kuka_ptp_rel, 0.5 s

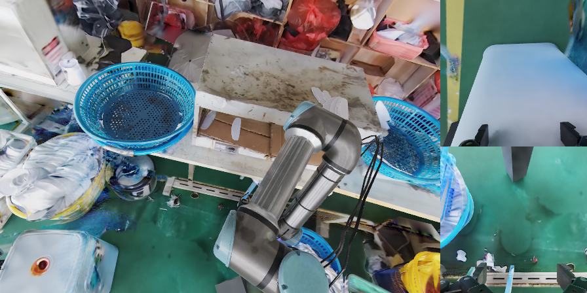R joints 38 -9 132 -213 -90 -22, 293 -469 590, 0 -1 -100, 50 86 -1, 87. L joints 128 18 52 -134 -111 152, 384 652 350, -11 -53 -84, 95 -32 7, 88. Camera 62 -60 1703, 48 -29 -83, -33 -93 13

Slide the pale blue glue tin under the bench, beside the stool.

R: GRIP(87.6)
L: PTP_REL {A1 0.13, A2 -0.31, A3 0.94, A4 -0.33, A5 -0.33, A6 -0.28}
